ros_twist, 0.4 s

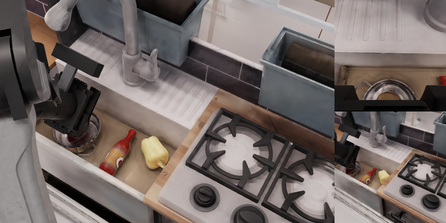R 313 276 67, 60 4 -80, 1 -100 -4, 34. Camera 5 -127 775, 50 30 -81, 52 -85 0

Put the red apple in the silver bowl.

twist: {linear: {x: -0.017, y: -0.013, z: 0.055}, angular: {x: 0.03, y: -0.07, z: 0.04}}
gripper: {position: 0.046}
